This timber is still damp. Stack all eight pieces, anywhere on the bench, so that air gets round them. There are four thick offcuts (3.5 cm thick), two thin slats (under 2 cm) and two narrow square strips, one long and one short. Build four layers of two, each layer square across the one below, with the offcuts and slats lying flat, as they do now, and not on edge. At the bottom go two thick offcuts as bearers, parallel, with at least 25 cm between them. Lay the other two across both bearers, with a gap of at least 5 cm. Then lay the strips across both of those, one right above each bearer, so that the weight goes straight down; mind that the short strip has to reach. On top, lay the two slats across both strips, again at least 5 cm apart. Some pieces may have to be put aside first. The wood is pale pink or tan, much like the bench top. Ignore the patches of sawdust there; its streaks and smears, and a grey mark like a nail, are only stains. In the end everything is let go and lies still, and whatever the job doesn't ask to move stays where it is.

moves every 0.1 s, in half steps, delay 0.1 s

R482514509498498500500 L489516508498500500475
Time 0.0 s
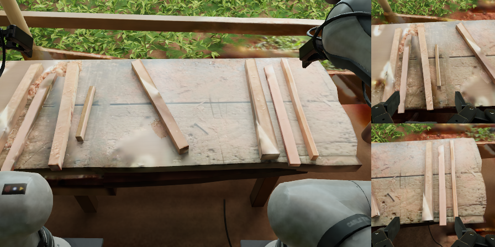C549 R587602380500587548600502497089e573554229 L406598383501586550600500499089e427552232

R466526521496496499500 L477532517494500499475
R446540532494494501500 L463550528492500501477
R432548544492492501500 L451560539490500500487
R425552551491492503500 L442568545489502502500
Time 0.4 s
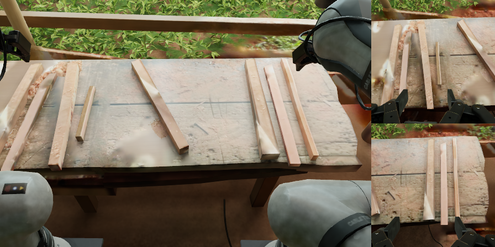C549 R583605381500589546600501499089e574551231 L404603384501588548600499500066e426549235

R424554555491492503500 L440570547488502502500
R424554555491494503500 L437570549487502504500
R424554555489494502500 L437566549487502504500
R424552555489494502500 L435562550487502504500
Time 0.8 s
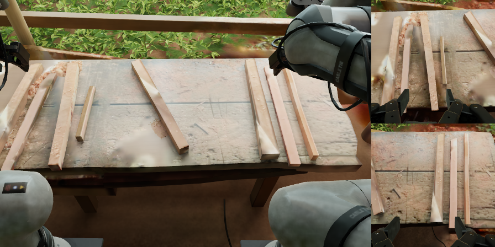C549 R573614387498591542600501504089e577543240 L397614389501591542600499500065e424540246

R424548557489492502500 L435560552487502504500
R424546559489492502500 L435562554487502504500
R423546561489494502500 L435562554489502504500
R423546561490494500500 L435564554489502504500
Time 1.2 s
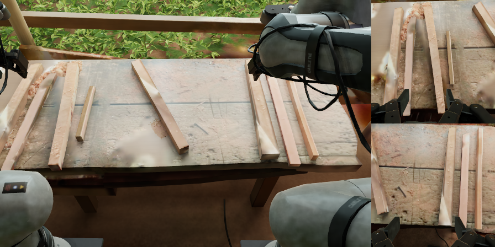C549 R563622392496593537600500509089e577535252 L390624395501593537600499501065e421532260

R423548561492494501500 L435564554487502504500
R421550560491494503500 L436564555488504502500
R421550560489494502500 L438564555488504502500
R421550560489494502500 L440566557489504502500
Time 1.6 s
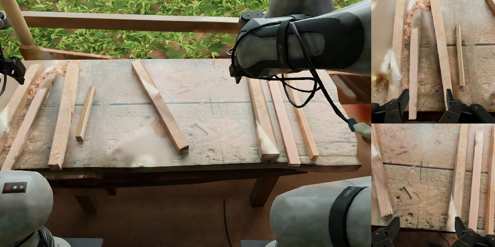C549 R553630398496594533599500513089e576529266 L382634400500595530600499501065e417527276

R419550562489494502500 L444566560490504500500
R419550564491494503500 L446566560490502500500
R417552562492494501500 L446566560490502500500
R417552562492494501500 L446566560490502500500
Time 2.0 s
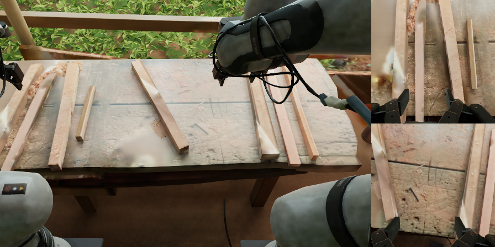C549 R541638405495596527598500518089e572526284 L373646406500597523600500501065e413526295

R417554562490494500500 L444566560490502500500
R419552562490492500500 L443566562490502500500
R421554564492492501500 L443568562490502500500
R423554565492494501500 L444568560490502500500
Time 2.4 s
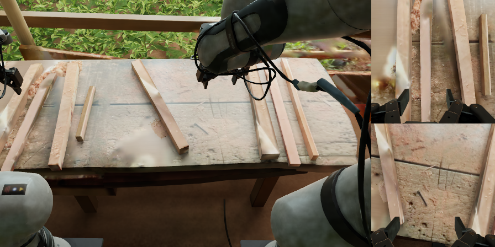C549 R531646411494597522597500522089e568526299 L366656412500599517600500501065e411528311

R423554563492494499500 L442568559490502500500
R423554563492494497500 L442568558490504500500
R423554563492492497500 L440568555490504500500
R423554563492492497500 L441568553488502498500
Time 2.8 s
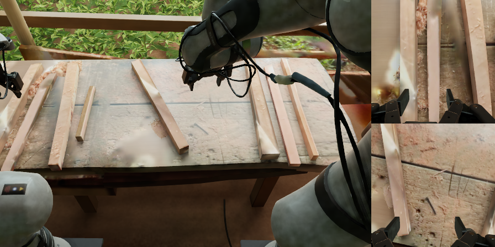C549 R520654418494598517596501526089e563529313 L358666418499599512600501501065e408534327

R425554561490492496500 L443566552486502498500
R426554559491494494500 L445566552486502496500
R428554557491494494500 L447566552486502496500
R426552557489494494500 L451566553488502496500
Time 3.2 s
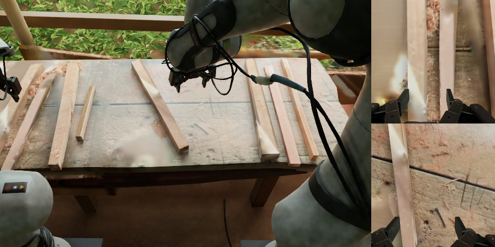C549 R511661424494599514595502530089e559534325 L351675423498600506600502502065e405541338

R428552555489492494500 L453566553488502496500
R428552557489492492500 L469546542493504495500
R428554557489492492500 L483524532495504495500
R428554557491494492500 L495506521499504494500
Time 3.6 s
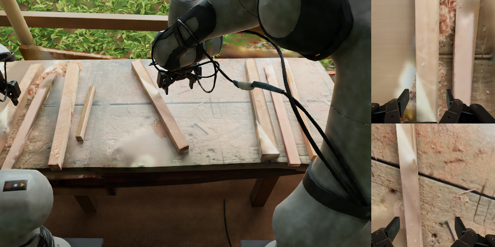C549 R500669430495599509594502535089e554541336 L344685428498600500600502502065e402549348

R428554557491494492500 L504494515499502494500
R448538546493496493500 L506490511501502494500
R452534545493496493500 L507490507501502494500
R459530542495496493500 L505494505
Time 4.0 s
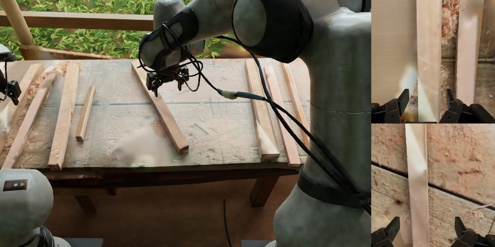C549 R490678436496600504592502538089e548551346 L343685430499600500600501501065e401552350

R459526540495496493500 L504496503
R469520531495498493500
R473518528497498495500
R477514527497498495500
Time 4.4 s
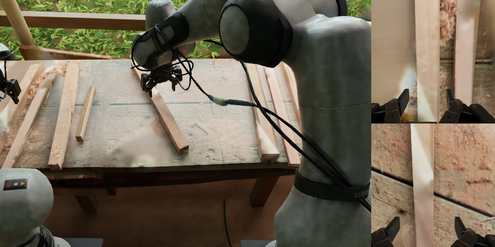C549 R485681439497600502592502540089e545557350 L344685430500600500600500501065e401552350

R480512523497498493500
R482510521497496493500
R483508519497496493500
R483508519499496496500
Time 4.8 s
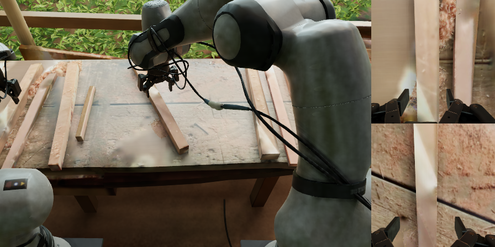C549 R483684441498600501591502540089e543561352 L344685430500600500600500500065e401552350

R485508518499496496500
R487508518499496496500
R492504513499496496500
R494500511499498496500
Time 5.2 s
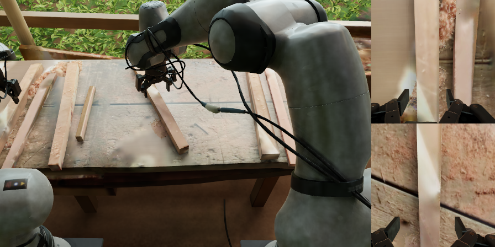C549 R480685443498600500591502541089e542564354 L344685430500600500600500500065e401552350

R497498508499498496500
R499496508499498496500
R499494506499498496500
R499494506
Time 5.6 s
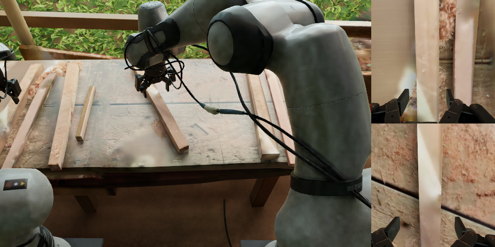C549 R480686443498600500591502541089e541565354 L344685430500600500600500500065e401552350

R499496506
R499498504
hold
hold
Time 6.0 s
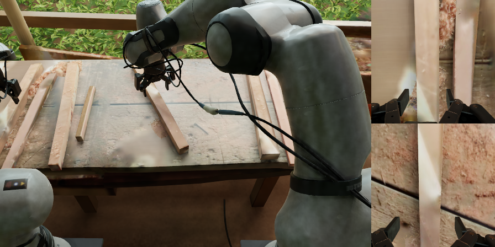C549 R480685444499600500591501542089e541566355 L344685430500600500600500500065e401552350

hold
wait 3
R502514502 L498514498
R503528507 L496530497
R503544509500502500500 L494546499
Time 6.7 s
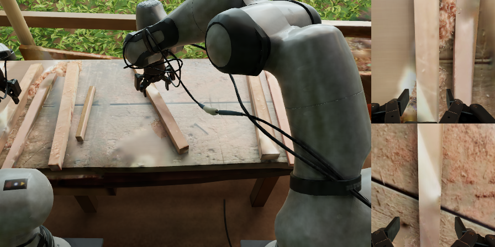C549 R480686444500600499591500542089e541567355 L344685430500600500600500501065e401552350

R502556511 L491558503
R500554512 L491560509
R498548514 L492556513
R495534515506502501500 L491542517
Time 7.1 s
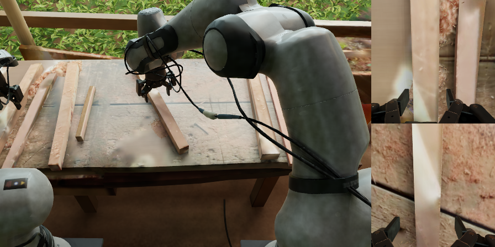C549 R481693443501600497591500542089e540570357 L344691428501600498600499501065e400554352

R495524515506502501500 L491532519
R494514515506502503500 L489522518
R494510515508502503500 L489518520
R494506515508502503500 L489514520
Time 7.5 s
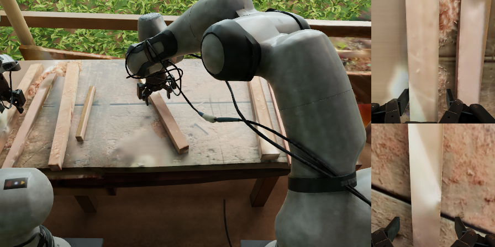C549 R481696443501600497591500542089e539573358 L344695428501600498600499501065e399556353

R496506514506502503500 L489514520
R496506512506502501460 L489512520504502503460
R496504512506502501460 L489512520504502503460
R496504512506502501460 L489512518504502503460
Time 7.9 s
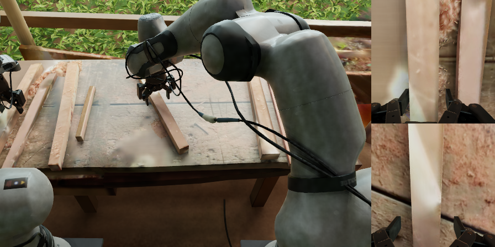C549 R481697444501600497591500542081e539573358 L344695428501600498600499501057e399556353

R496504512506502503460 L489512518504502503460
R496504510506502503460 L494514515504502501460
R499504506504502501460 L494514515502502500460
R500502500502502500460 L494514511502502502460
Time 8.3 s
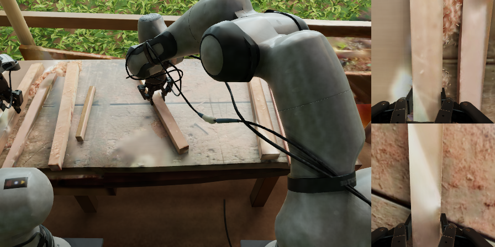C549 R480697445500600500591500541042e539574358 L344695429501600499600499501045e399556353

R500502498500502500460 L496514510
R500502498500502500460 L496514510
R502502498500502500460 L497514508
L497514508
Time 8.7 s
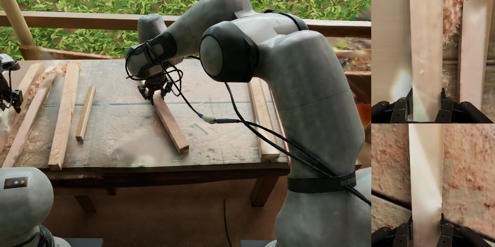C549 R480697445500600500591500541042e539573358 L343695429501600499600499501045e399556353

L497514508
L497514508
L497514508
R502486498 L497498508
R502470498 L497482508
R523452496500506500490 L507454509
R545436495500508500490 L519428509
R572434491500512500490 L541414507
R592438482498514502490 L563404500
R603450474497516504490 L581412489
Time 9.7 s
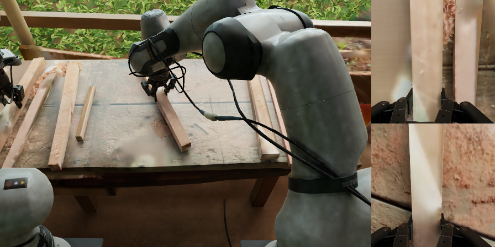C549 R485693447501600501593498538042e541571357 L346691433500600502600500499045e400555353

R606460471497516504490 L591422476494494501490
R603468466497516506490 L596438471494494501490
R599472463497516506490 L596448467494494501490
R595474463497516506490 L596456467493494503490
